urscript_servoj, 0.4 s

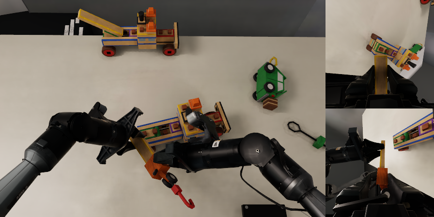R joints 34 74 -49 60 48 2, 184 -8 225, 7 79 -61, 1 -61 -79, 42. L joints -20 84 -57 -32 49 -53, 253 69 164, 16 -52 -84, 64 -59 49, 31. Camera 9 5 865, 43 -1 -90, 0 -100 1
servoj([0.5881, 1.2989, -0.8480, 1.0459, 0.8448, 0.0325]) # right
rq_move(147) # right
servoj([-0.3578, 1.4587, -1.0005, -0.5540, 0.8632, -0.9303]) # left
rq_move(175) # left

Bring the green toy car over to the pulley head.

servoj([0.2959, 1.5183, -1.2070, 0.7832, 1.0317, 0.0394]) # right
rq_move(38) # right
servoj([-0.3858, 1.5322, -1.1630, -0.4507, 0.9894, -0.5697]) # left
rq_move(208) # left
